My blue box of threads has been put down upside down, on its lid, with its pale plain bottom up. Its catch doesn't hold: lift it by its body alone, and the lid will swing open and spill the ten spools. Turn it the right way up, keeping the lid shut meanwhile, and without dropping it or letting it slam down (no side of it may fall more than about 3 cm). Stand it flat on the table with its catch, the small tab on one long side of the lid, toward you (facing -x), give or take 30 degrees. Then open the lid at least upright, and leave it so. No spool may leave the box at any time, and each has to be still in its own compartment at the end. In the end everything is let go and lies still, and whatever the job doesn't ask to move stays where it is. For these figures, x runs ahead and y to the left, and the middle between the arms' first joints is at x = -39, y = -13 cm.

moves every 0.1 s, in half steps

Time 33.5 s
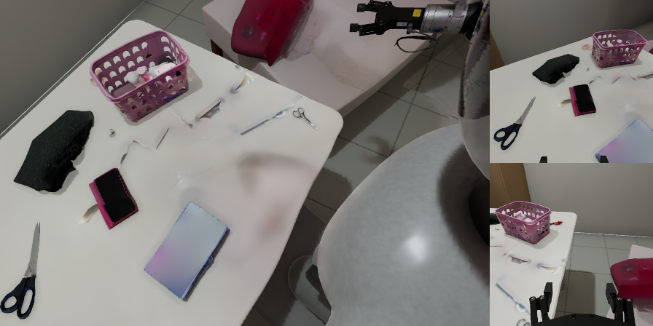C567 R572618400411528537539502592070e636634305 L434616229467559574591499541069e527580148

L499502506500502500500e493502500
L499510520499510498500e473504497
L499520537499522498500e446506496
L502530555496532498500e421508499
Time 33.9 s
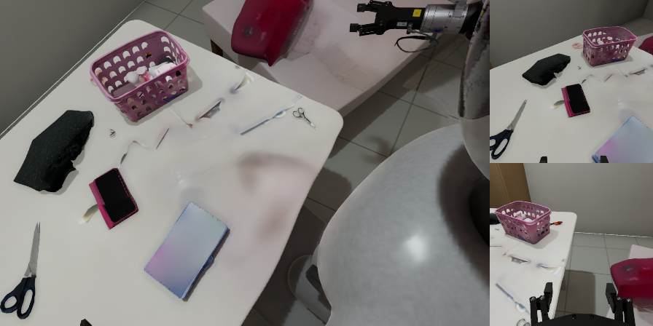C567 R572618400411528537539502592070e636634305 L434619234475560576595499531069e520580148

L505538565493540497500e400508504
L508542573490546497500e384504513
L510548574486550498500e377498523
L511552568480552499500e373492536
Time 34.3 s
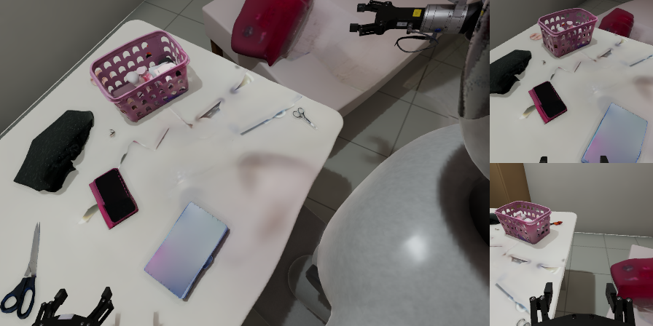C567 R572618400411528537539502592070e636634305 L436627246499566575600499503069e500581150

L510552556476552500500e377482545
L508546543472550502500e388474552
L504542529472546505500e400470556
L498534518473540507500e417468556
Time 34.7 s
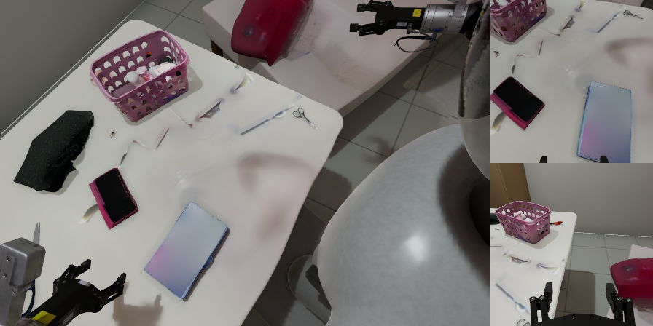C567 R572618400411528537539502592070e636634305 L437638255523581554594497465069e476576161

L493526507475532506500e434470552
L491518501479524505500e453476541
L493512500488514504500e472486527
L497504500496506501500e488494511
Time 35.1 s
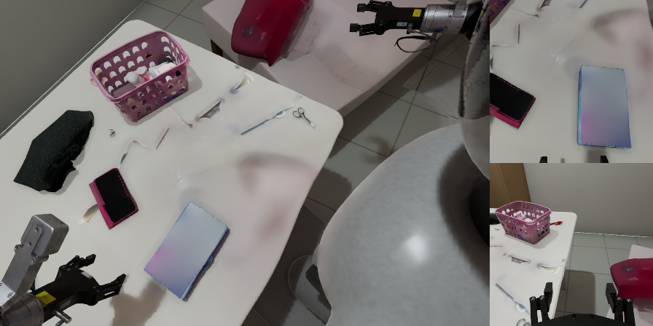C567 R572618400411528537539502592070e636634305 L436641256527587541588495452069e467571168

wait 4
Le498500501
L500502500e500500500
L499504498e500502500
L500506497500502500500e502502499
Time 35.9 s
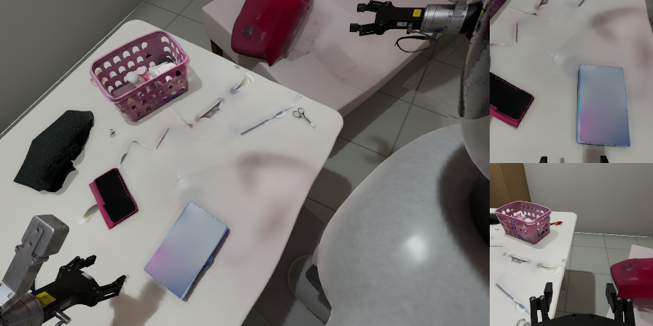C567 R572618400411528537539502592070e636634305 L436642255528587540587494451069e467571169

L500506497e502504499
L499506496501502502500e503506498
L499508496501504502500e505506497
L502510496501504502500e503508498
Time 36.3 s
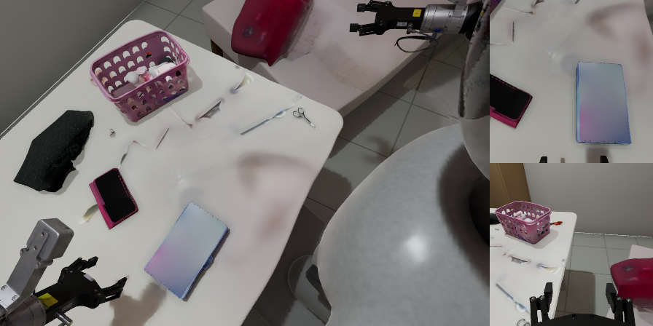C567 R572618400411528537539502592070e636634305 L436643255528587540586495449069e467572169

L502510496503504500500e505508497
L504510499503504500500e505510497
L504512499503504500500e503512498
L506512501506506501500e503512498
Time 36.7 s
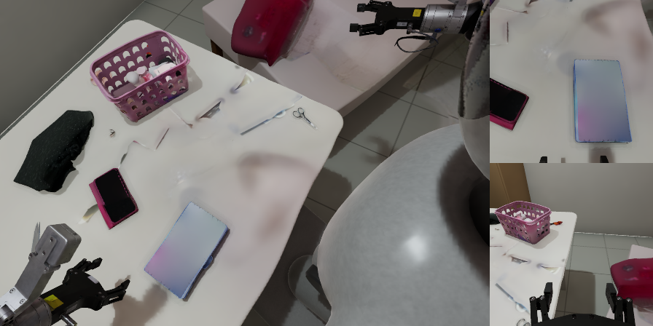C567 R572618400411528537539502592070e636634305 L437646254529587540584497445069e467574168

L507514503504508502500e502514499
L508518504503508500500e500514503
L510514510504510499500e498514504
L510514510506510501500e498516504
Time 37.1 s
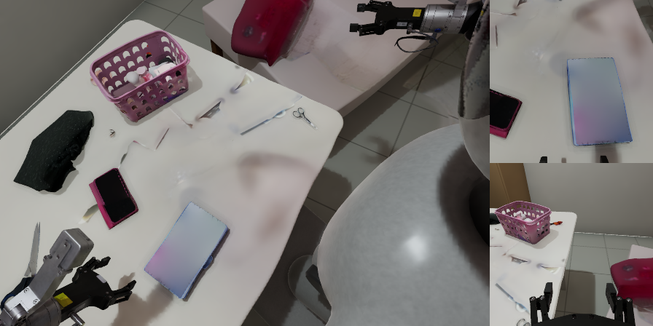C567 R572618400411528537539502592070e636634305 L439650255532586539580498440069e467577169

L512514514506510501500e498516504
L516518513506512501500e496516508
L516516516506514501500e494514509
L517516517506516501500e491514511
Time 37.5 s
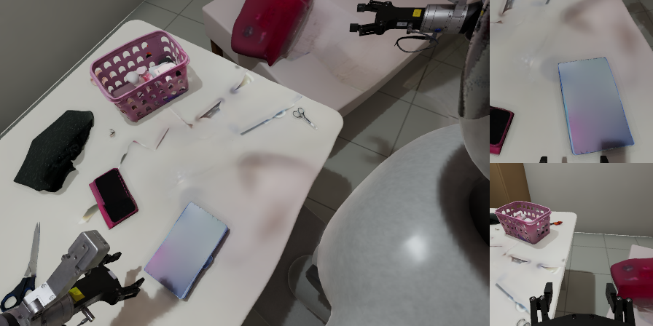C567 R572618400411528537539502592070e636634305 L443654257535585539573500432069e466579170

L515514521504516502500e489514515
L516514523504516502500e487512516
L519512523504518502500e487510516
L518512522504520502500e485508518
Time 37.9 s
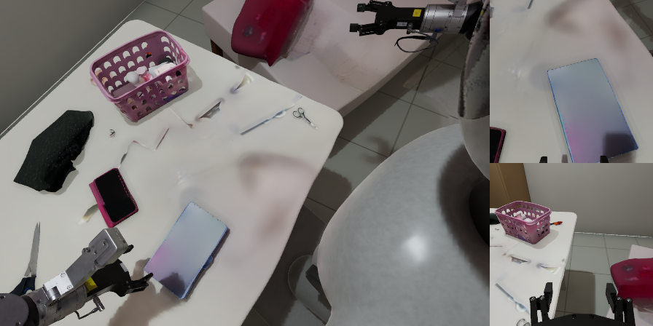C567 R572618400411528537539502592070e636634305 L446657260539585535564503423069e464581174

L515510521503520505500e485506520
L513508518502520506500e485504520
L513508518502520503500e483500522
L513508515501522504500e482498523
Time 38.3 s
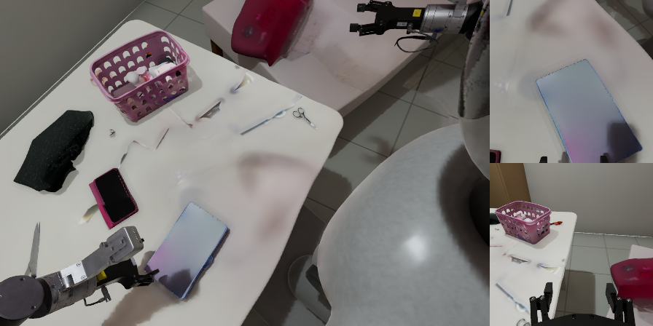C567 R572618400411528537539502592070e636634305 L449660263541586530552505414069e461582177

L506506513500522507500e483494522
L505504511500520507500e483492522
L503504508497520507500e485490520
L499502506497520507500e485488520
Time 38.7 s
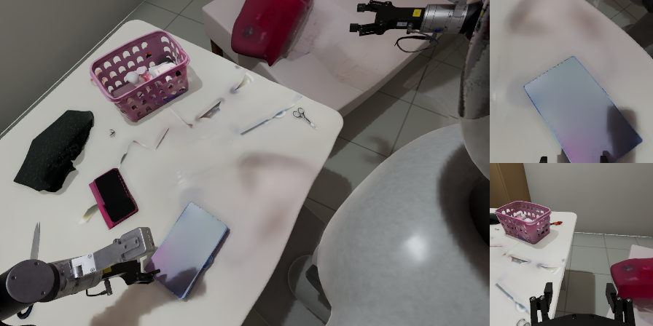C567 R572618400411528537539502592070e636634305 L450661263541588523540506408069e458580181

L497502502499518508500e485484518
L493502497497516510500e489482515
L492500496496516508500e489482515
L492498496496516508500e489482515
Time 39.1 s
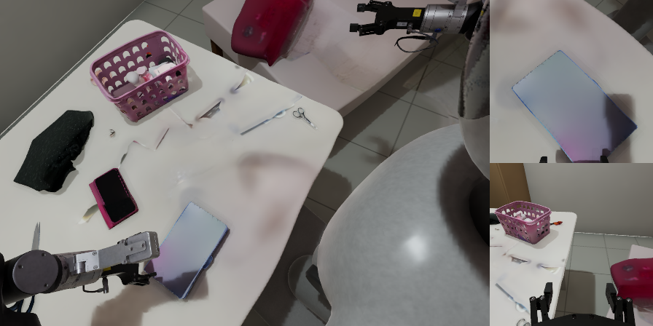C567 R572618400411528537539502592070e636634305 L449662262538591515526505404069e455576184

L487498492496514508500e492482513
L486496490496512508500e493482510
L485496489496512508500e494482509
L487496489496510505500e494482509
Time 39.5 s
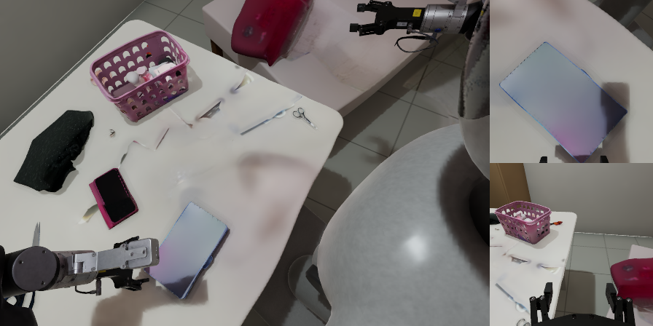C567 R572618400411528537539502592070e636634305 L446662259534594509517503402069e454573186

L487496489496508505500e496484508
L487496492496508505500e497486507
L490496493496506505500e496488505
L491498494498504504500e498490504
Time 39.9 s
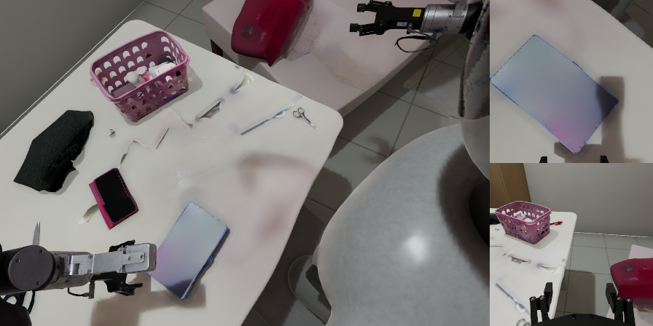C567 R572618400411528537539502592070e636634305 L444661257531595504513500401069e454570187

L495498496e500492503
L497498500498502501500e500496503
Le500500503
hold
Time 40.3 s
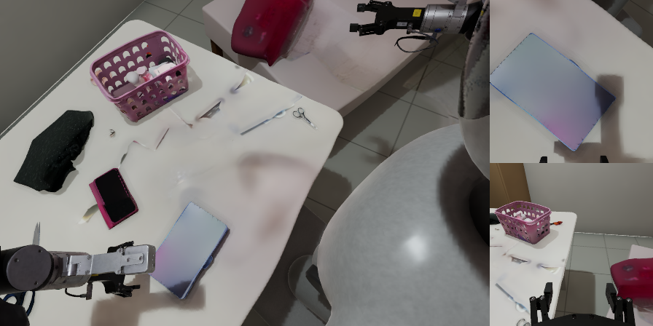C567 R572618400411528537539502592070e636634305 L443661257531595503512500401069e453569188

hold
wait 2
R496504501501496504500 L501512502
R491508504499492508500 L504524502501502502500
R487510506497490510500e521486509 L507530503
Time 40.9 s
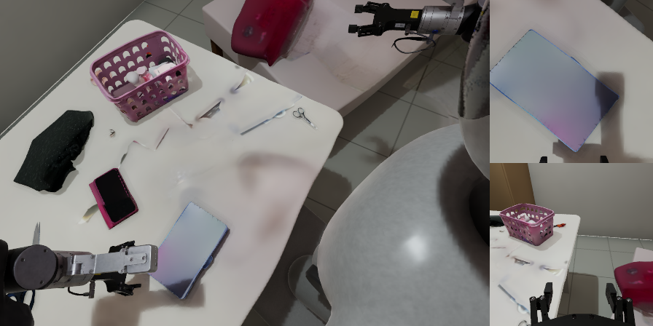C567 R571618400410525535537504593070e635635305 L443663257530595504512500401069e453570188

R487508506500490510500e531480510 L508532501
R492518506499490506500 L506532501500502497500
R495514503498494504500 L504522499
R492508503497494507500e523482508 L507522500e493490515
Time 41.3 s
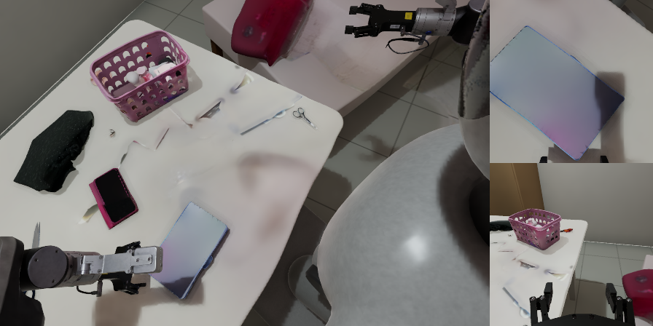C567 R569620401406518528530506595070e639632308 L444669258531595504511501401069e452571191

R487508502498490511500e529478514 L510526503e494490516
R490522503497488507500 L508526501
R491518504499488508500 L511526502
R489510505499490508500 L512526499
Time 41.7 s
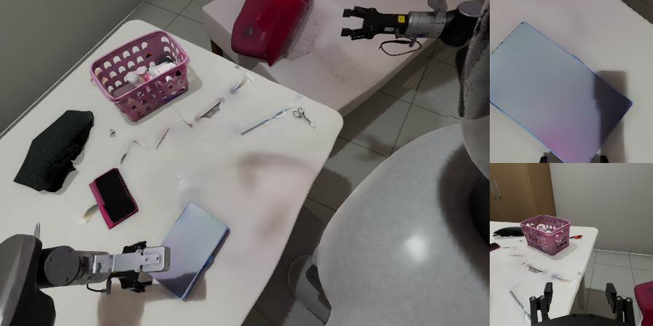C567 R567622402403513521522508597070e642629311 L445674258530595504510501401069e451570193

R485512503496488512500e520478528 L516516501
R481516501497482517500e523474535 L520508503
R486530500495484511500 L522504504
R484522499494484512500 L523502508
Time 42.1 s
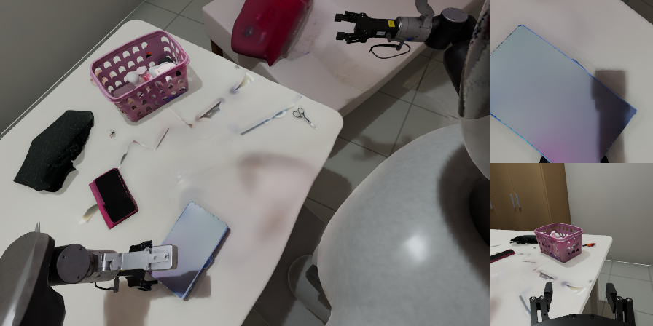C567 R563625402401504511511512599070e644626317 L448676259530595504510500401069e451571194

R481518494493482515500e502484540 L525502512
R482516495495484513500e507478541 L526502513
R489524488492484506500 L528500515e496490512
R491518484492488506500 L530500515e495488513
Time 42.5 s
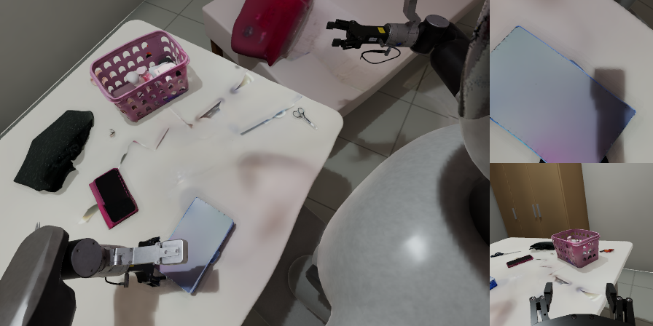C567 R560629399400494497496518598070e644624324 L453676261530595504511500401069e450570195

R490514483493490507500 L529498516500500500500
R491514480493488507500e516474523 L529500516
R494514485493490505500e523466525 L525500514
R499518481492494499500 L524500513502498499500
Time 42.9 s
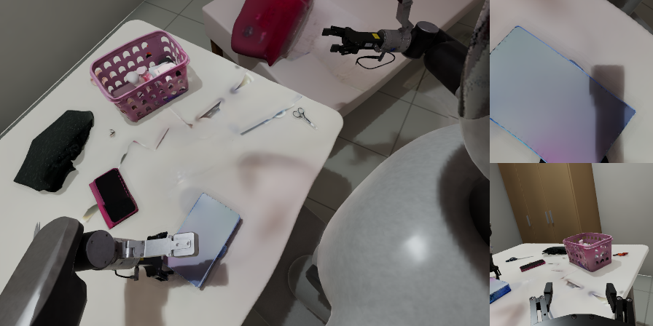C567 R559631396401489491489522597070e645620328 L457676264530595504512500401070e450569197

R500516476492496499500 L526500513
R499514471490494500500 L530500515
R498512470491494501500e522478499 L530498515
R498512470491496501500e524474500 L529498516
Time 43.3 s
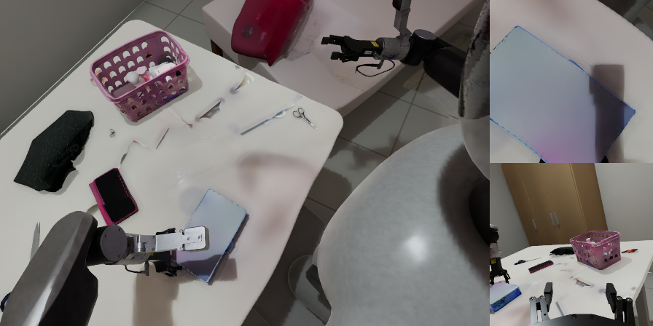C567 R558633390401487489485528595070e648618326 L462676267530595504512500401070e449570198

R500516468490494497500 L529500516502498499500
R500512476494496499500 L524500513
R501506477494498499500 L521498509
R503506473492500499500e523478491 L522498514
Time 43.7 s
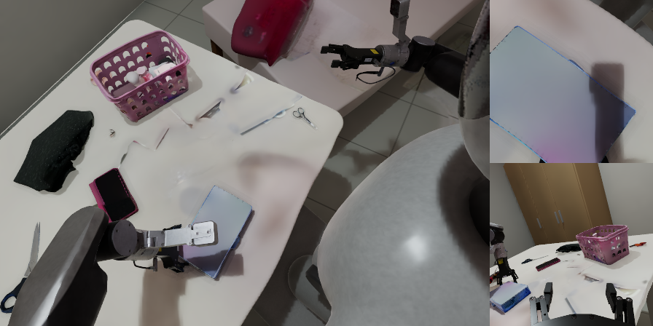C567 R558635386402488487484532593070e650617325 L466676268530595505514500401070e449570199

R505508472490502497500e527472490 L525500514
R504512468492500496500 L525500514
R504508468493500497500 L526500513499498498500
R504506470492500499500 L528498515
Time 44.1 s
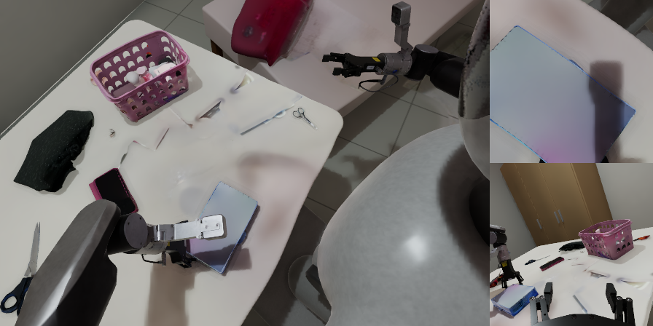C567 R559637380401489489485538591070e655612322 L470676271530595504515500401070e448570202

R505508469490500497500e521476488 L525498514
R504506475493502497500e520474493 L521498512
R505508472492500496500 L522500511
R506508471490502497500 L526500513
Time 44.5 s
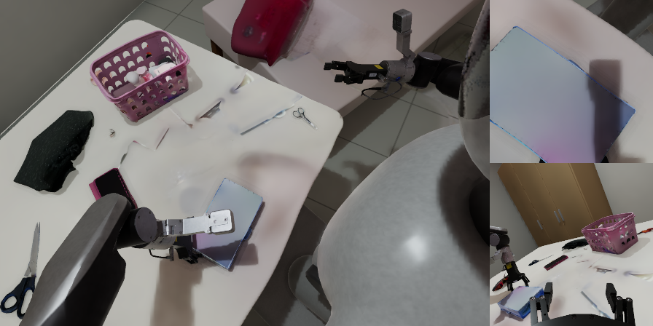C567 R560638374401490490487544589070e659608319 L474676274530595504515500401070e448570204

R506506471490504497500 L528498515502498499500
R506506471490504497500 L528498515
R508504470492504496500e519474479 L526500513
R508504470492504496500e519472482 L526500513
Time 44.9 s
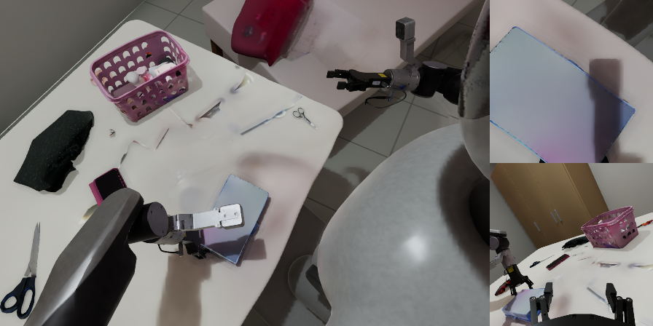C567 R561639369401492494491549586070e662605314 L478676276530595505516500401070e447571207

R507508468492504496500 L526498513
R505504479493504497500 L520498511
R505504479493504497500 L521498512
R507504475493504497500 L525500514502498499500
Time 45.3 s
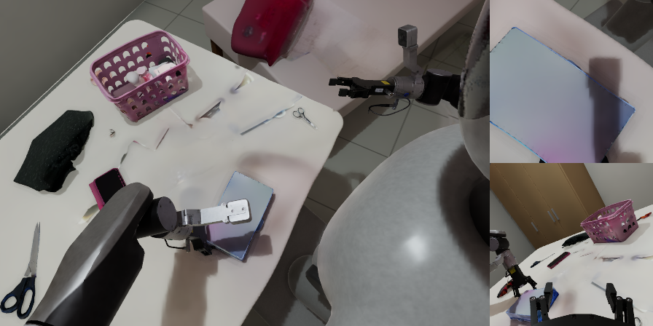C567 R562640365400494497494553585070e664602310 L481676278530595505516500401070e447571209

R509504471490506497500 L529500514
R508506473490506497500 L528500512
R508506470490506497500 L529498514
R506504471490506497500e511476478 L528498515500498500500
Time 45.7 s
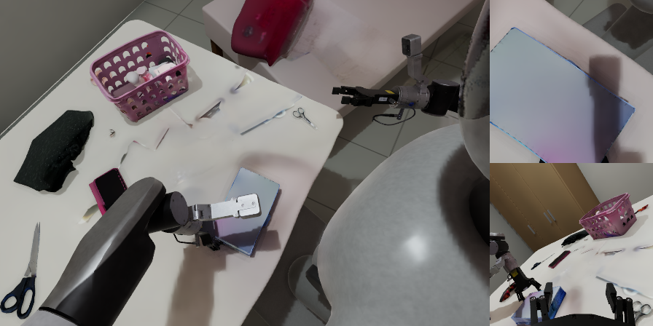C567 R564641359400496502499559581070e667599303 L487676281529595506518500402070e446572213

R506504474492504496500e511476480 L526498513
R508506473492504496500 L528498515
R508506473490506497500 L529500514
R509506471490508497500 L530500515
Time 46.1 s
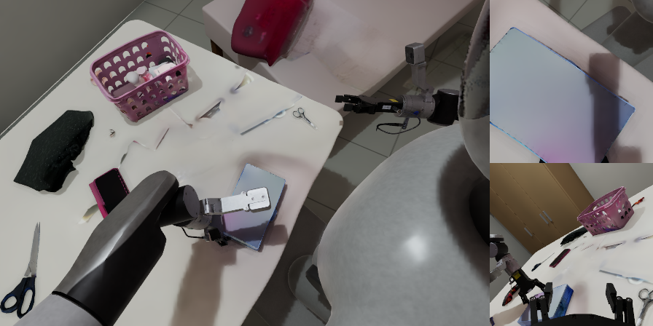C567 R565642354400498505503563578070e668595299 L490676283529596506518500402070e446573216

R508506470490508497500 L530498515500498497500
R508506470492506496500 L530498515
R506506471493506497500 L529500514
R505504479494504499500 L522500511
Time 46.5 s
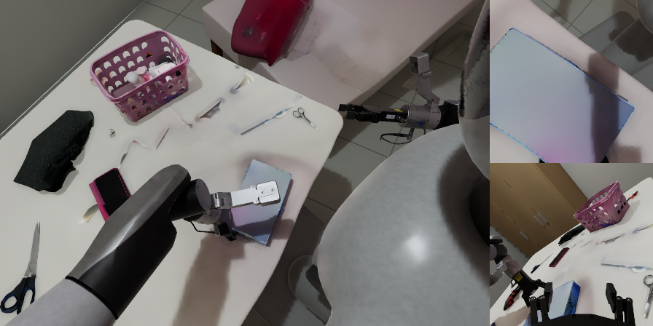C567 R566643348401501511508567573070e669592292 L496676287530595506519500402070e446575221

R505506479492506499500e495500462 L522498511
R505506477492508499500e493498451 L526498513
R507504475492508499500 L530498515502498499500
R508506473490506497500 L530498515
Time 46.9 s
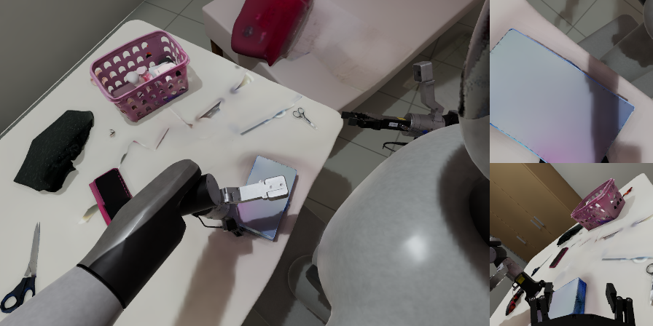C567 R567644343401503515513571569070e668590285 L500676289530595507521500402070e446576225

R508508470490508497500e491492453 L532500514
R506510471490508497500e486496446 L532500514
R504504485493506500500 L521498509
R503504483493506500500 L519498509
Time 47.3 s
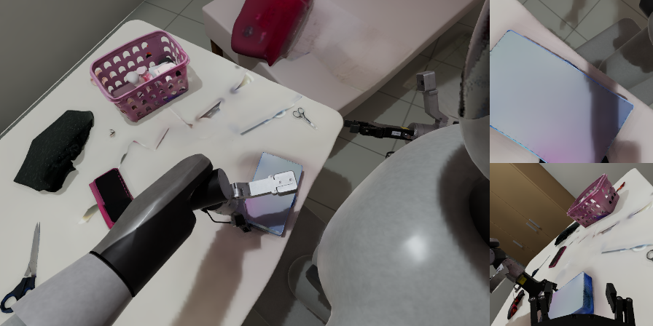C567 R569645339402505519516575565070e666589278 L504676291530595507521501402070e447577228

R505506477492506499500 L522500511500498500500
R506508474490508500500e481496449 L526500513
R505508477492508499500e476500446 L524498513
R505506482493508500500 L520498511
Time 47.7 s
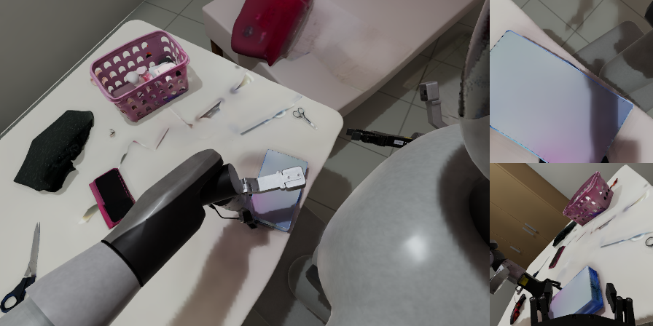C567 R570647335403507524520578559070e663588269 L509676294530595507521500402070e447579232

R503506480493506500500 L519500509
R503506480493504500500 L516500508
R503504483494504499500e478502462 L513500508
R502504486494504499500e476506458 L509500506502498499500
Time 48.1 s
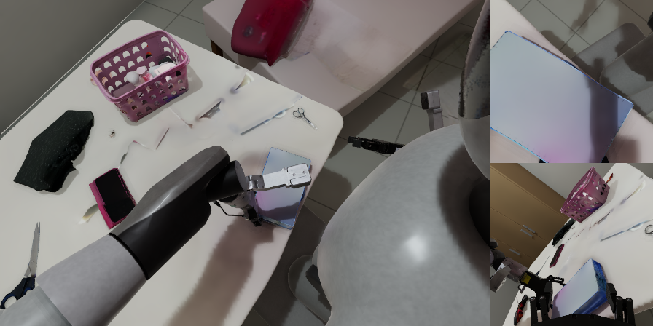C567 R571649330404509526522581554070e661586264 L511676295530595507521501402070e448580234

R503502493496506501500 L508500504
R501504492497504502500 L507498503
R502504489496504501500 L507498503
R503506490 L508498504
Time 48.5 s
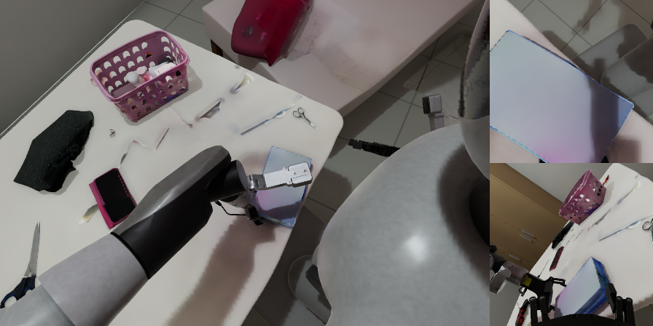C567 R571649329405509529523583551070e659586260 L512676296530595508522501403070e448580235

R501504492497502500500 L507498503
R500502493496502501500e490500485 L507500503
R501504492e490500485 L507500503
R501502494498504501500 L507500503
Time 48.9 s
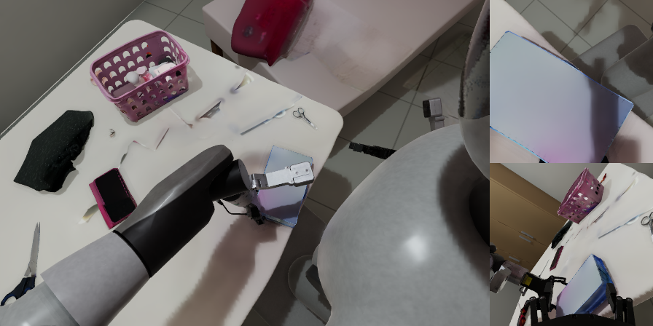C567 R571650327405510530524584549070e657586258 L513676296530595508522501402070e448581236

R501502494 L504500502
R501504492497502500500 L504500502
R503506490496502501500 L505498504
R501506492 L505498504
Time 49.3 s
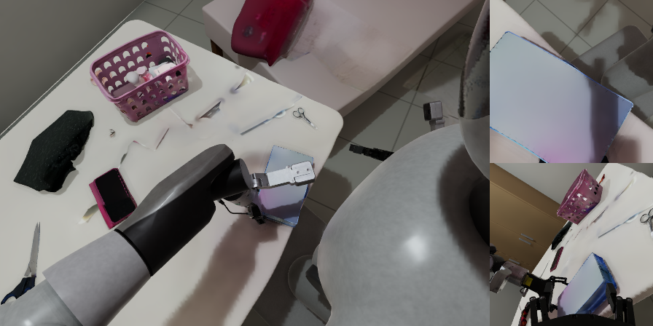C567 R571650326406510531524585547070e656585257 L514676296530595508522501402070e449581236

R503504493497502500500 L504500502
R503504493497502500500 L504500502
R501504492497502500500 L504500502
R501502494 L504500502
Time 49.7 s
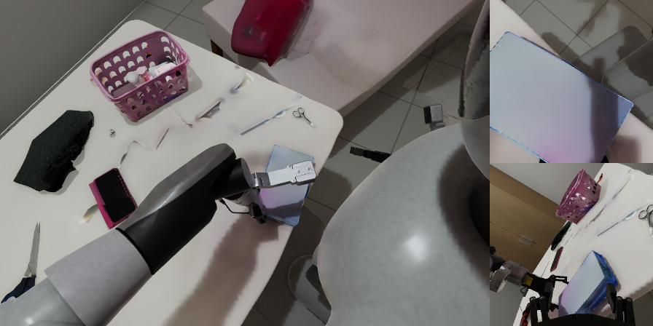C567 R572651325406510532525586545070e656585256 L514676297530595508522501402070e449581237

Re506494505
Re506494505
hold
hold
